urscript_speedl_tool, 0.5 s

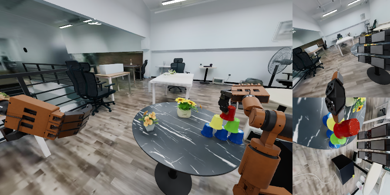R 498 297 514, 0 100 0, -100 0 -5, 74, tips -132 -45 138, -176 -128 131, -154 -159 128, -130 -184 115. L -402 273 420, -26 19 94, 90 -29 31, 87, tips -133 50 136, -179 148 125, -153 175 125, -127 201 113. Base. Camera 515, 0 38 92, 100 1 0

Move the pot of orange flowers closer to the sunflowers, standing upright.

speedl(in_tool([0.002, 0.006, -0.058, 0.01, -0.01, 0.00]), a=5) # right
rq_move(92) # right
set_thumb([0.000, 0.000, 0.000]) # right
set_index([0.002, 0.001, 0.001]) # right
set_middle([0.002, 0.002, 0.001]) # right
set_ring([0.002, 0.001, 0.001]) # right
speedl(in_tool([0.000, 0.000, 0.000, 0.00, 0.00, 0.00]), a=5) # left
rq_move(73) # left
set_thumb([0.000, 0.000, 0.000]) # left
set_index([0.000, 0.000, 0.000]) # left
set_middle([0.000, 0.000, 0.000]) # left
set_ring([0.000, 0.000, 0.000]) # left
set_base([0.000, 0.000, 0.000])
